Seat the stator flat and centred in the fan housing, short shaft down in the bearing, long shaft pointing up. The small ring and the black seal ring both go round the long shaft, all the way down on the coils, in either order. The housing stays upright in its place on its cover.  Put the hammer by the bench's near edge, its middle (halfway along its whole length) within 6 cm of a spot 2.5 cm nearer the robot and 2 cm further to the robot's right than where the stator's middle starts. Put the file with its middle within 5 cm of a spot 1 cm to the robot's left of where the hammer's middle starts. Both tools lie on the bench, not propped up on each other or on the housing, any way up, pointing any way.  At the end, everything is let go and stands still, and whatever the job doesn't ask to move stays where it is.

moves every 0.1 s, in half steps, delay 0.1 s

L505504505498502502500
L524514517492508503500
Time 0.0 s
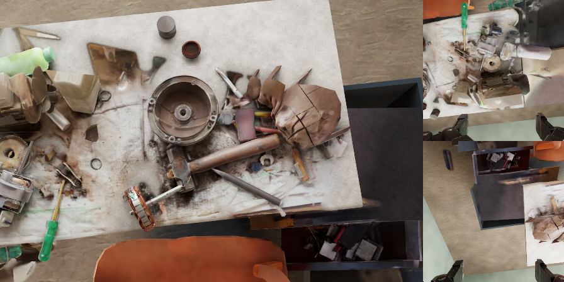C579 R626709268503588548400500506088 L375710278502588547400500505087

L552530535483516508500
L588548555470526513500
L626572572459536519500
L663596582449544524500
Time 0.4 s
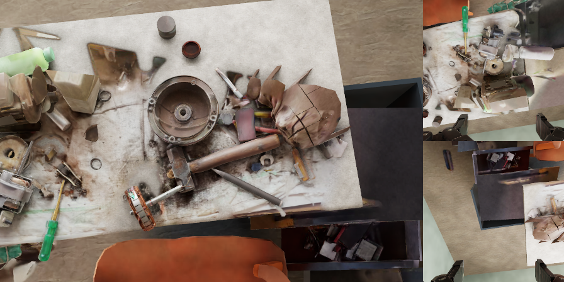C579 R626709268503588548400500506088 L380713282502591541401497511087

L697624584440554531500
L661602564451542524500
L683622554446548528500
L704644543442552533500
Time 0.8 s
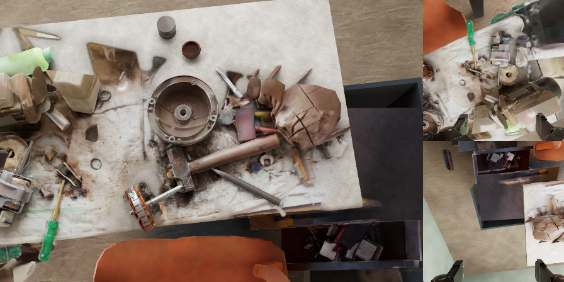C579 R626709268503588548400500506088 L400726292498598520405491531087

L666618528452542526500
L691644517446548532500
L706668499441552537500
L666638494454542531500
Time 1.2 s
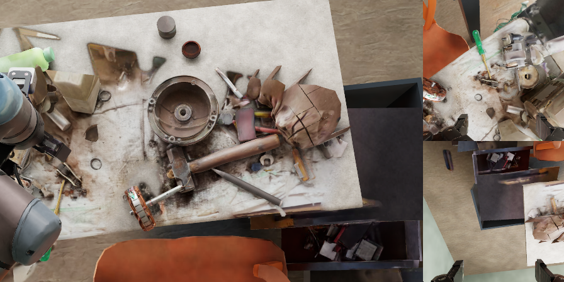C579 R626709268503588548400500506088 L422742296487599499415489551087

L682662478449548536500
L684678458447550540500
L648644461458540531500
L650660446455540535500
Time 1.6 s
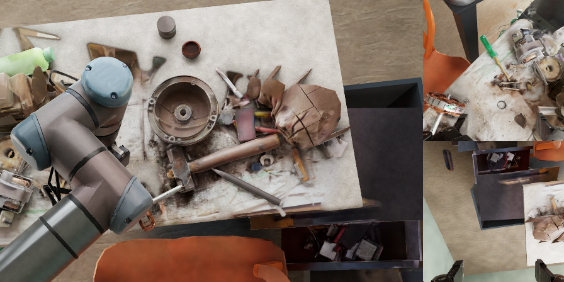C579 R626709268503588548400500506088 L444761294471594482428491569087

L643664433455540537500
L638672422455540539500
L625666416457538537500
L602644424464532534500
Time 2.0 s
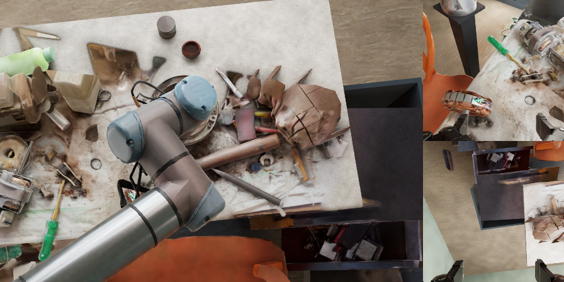C579 R626709268503588548400500506088 L462781287453584472442495581087

L574610438473524525500
L547572459484516516500
L527542475491510509500
L514520488495506505500
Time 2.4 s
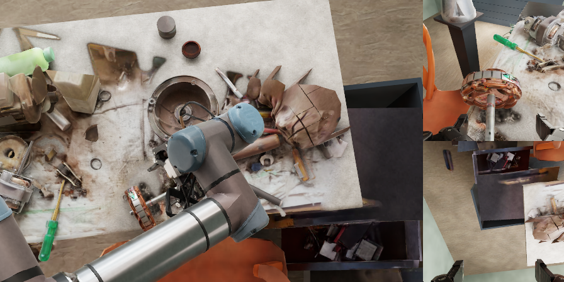C579 R626709268503588548400500506088 L472795279441574468452499588087

L507510493
L504504497
hold
hold
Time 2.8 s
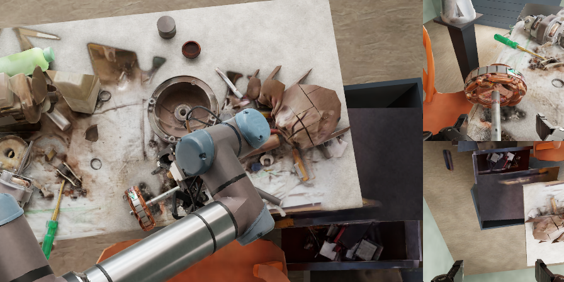C579 R626709268503588548400500506088 L473797278439573468453500588087

hold
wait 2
L496506498500500500460
L491510493500500498460
L489512493500502498460
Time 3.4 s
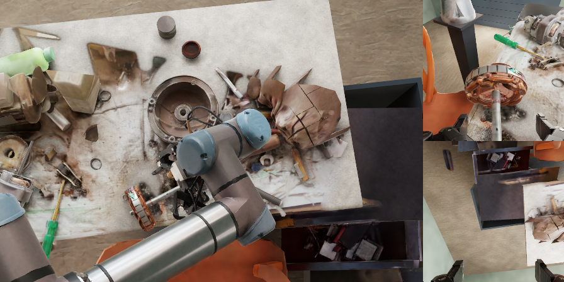C579 R626709268503588548400500506088 L473797278439572468454500589087

L483514488
L483514488500502498460
L483512488500502500465
L483514488500502500479
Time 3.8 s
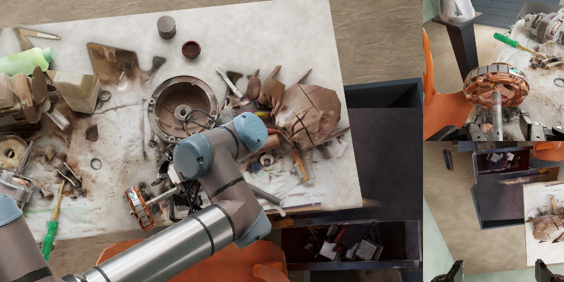C579 R626709268503588548400500506088 L471799277439573469454500589049

L483516488500502500482
L483514488500502498487
L483514488
L485514488
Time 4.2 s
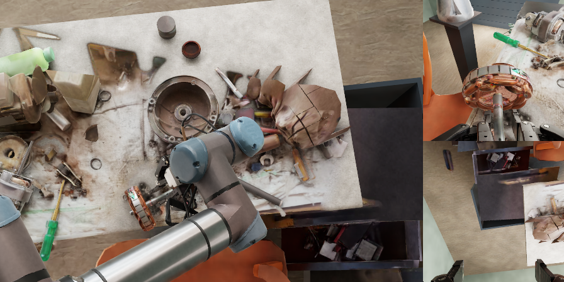C579 R626709268503588548400500506088 L470801275439573469455500589029

L485512488502502500500
L487510490
L489510491
L489508493
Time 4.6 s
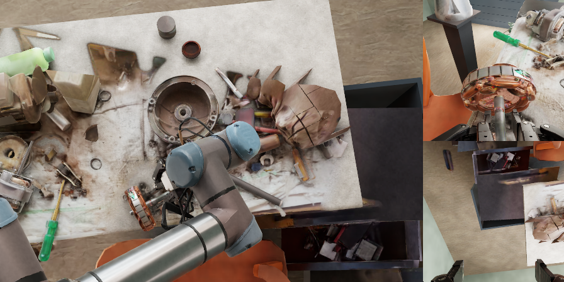C579 R626709268503588548400500506088 L468803274439573470456500590029

L489508493
L489508493500502498500
L491508493
L493506495
